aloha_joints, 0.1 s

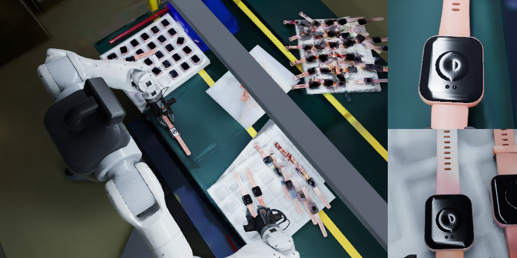R joints -94 -17 73 -67 23 -20 68, 303 -445 79, 15 55 -82, 97 -25 0, 39. L joints 97 -42 -58 -119 11 29 -56, 223 66 59, 0 -56 -83, -100 -1 0, 17. Camera 90 -350 1278, 16 26 -95, 83 -56 -1
[1.700, -0.740, -1.012, -2.070, 0.200, 0.514, -0.980, 0.22, -1.649, -0.296, 1.269, -1.170, 0.397, -0.343, 1.188, 0.49]

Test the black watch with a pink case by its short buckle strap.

[1.698, -0.719, -1.034, -2.116, 0.185, 0.543, -0.998, 0.00, -1.688, -0.245, 1.290, -1.194, 0.438, -0.340, 1.190, 0.50]
